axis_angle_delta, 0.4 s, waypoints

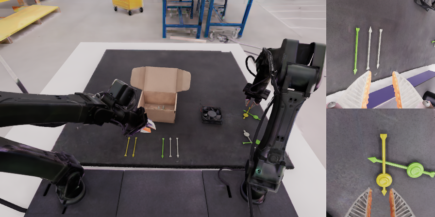R 396 -414 66, 2 -1 -100, -61 -79 -1, 19. L 192 46 132, 26 -64 -72, 5 -74 67, 21. Camera -220 2 629, 72 0 -69, 0 -100 0

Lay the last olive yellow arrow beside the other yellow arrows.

right position: -0.7 -0.3 -0.2; rotation: 0.29 0.92 0.26 2.0; gripper: 2.0
left position: 0.3 -1.0 1.9; rotation: -0.85 -0.51 -0.15 6.1; gripper: 2.2
